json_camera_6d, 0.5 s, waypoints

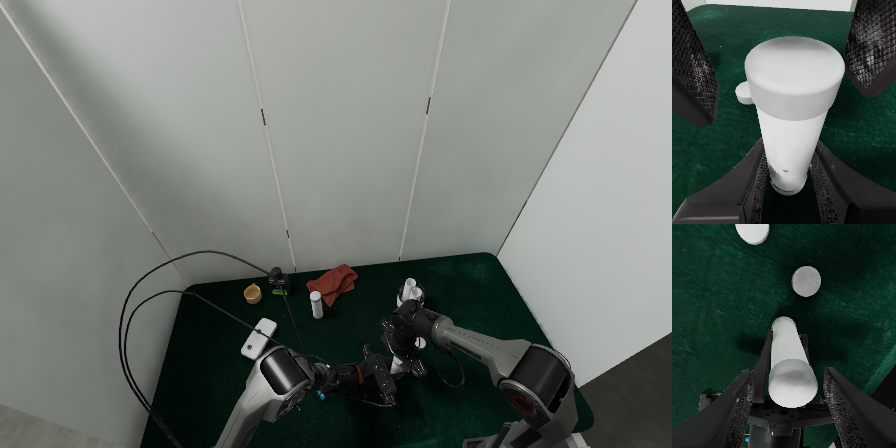R 172 363 832, 5 71 70, 51 58 -63, 55. L 175 417 884, 86 6 51, 34 67 -66, 31. Camera 975, -3 -70 -71
{"right": {"position": [0.172, 0.363, 0.832], "rotation": [0.861, -0.384, 0.333, 0.506, 0.585, -0.634], "gripper": 0.055}, "left": {"position": [0.175, 0.417, 0.884], "rotation": [0.381, -0.739, -0.556, 0.343, 0.671, -0.657], "gripper": 0.031}}

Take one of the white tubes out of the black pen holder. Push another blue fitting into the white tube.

{"right": {"position": [0.184, 0.328, 0.825], "rotation": [0.736, -0.515, 0.440, 0.675, 0.606, -0.420], "gripper": 0.056}, "left": {"position": [0.139, 0.385, 0.878], "rotation": [0.378, -0.767, -0.518, 0.407, 0.640, -0.652], "gripper": 0.000}}
